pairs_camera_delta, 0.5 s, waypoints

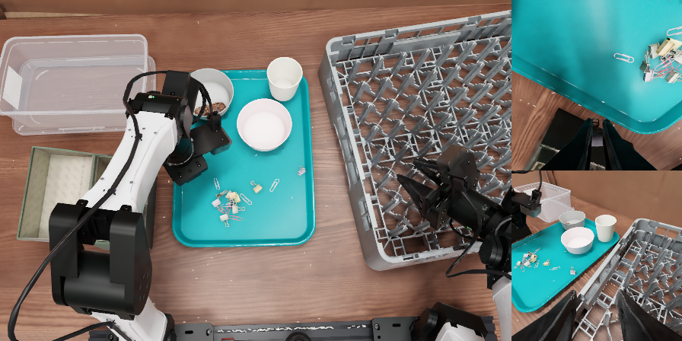R 266 3 733, -62 -52 59, 74 -64 21, 39. L -141 -2 854, -2 33 94, 56 79 -27, 11. Camera 906, -1 -30 -95

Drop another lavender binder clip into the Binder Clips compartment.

R: position x=+0 y=+0 z=+0 rotation rx=+0.0 ry=+0.0 rz=-0.1 grip=+1 | L: position x=-84 y=+5 z=-33 rotation rx=+1.4 ry=-5.8 rz=-22.0 grip=-5
